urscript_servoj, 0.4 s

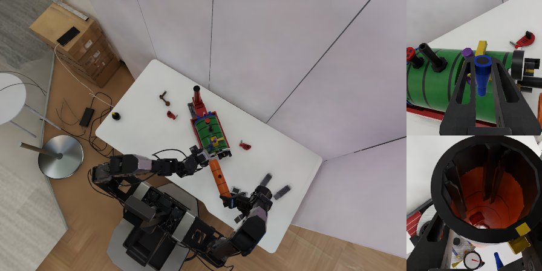R joints -7 115 -57 50 46 126, 236 -239 145, -12 73 -67, -61 48 64, 48. L joints -56 125 -73 -28 36 2, 380 -61 233, 90 -28 -32, -37 -88 -28, 16. Camera 165 -159 1323, 22 14 -97, 53 -85 0
servoj([-0.1248, 2.0084, -0.9993, 0.8719, 0.7968, 2.1915]) # right
rq_move(130) # right
servoj([-0.9789, 2.1775, -1.2797, -0.4955, 0.6337, 0.0390]) # left
rq_move(213) # left

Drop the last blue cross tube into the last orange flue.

rq_move(247) # right
servoj([-1.1309, 2.2695, -1.2714, -0.7837, 0.5289, -0.0627]) # left
rq_move(255) # left
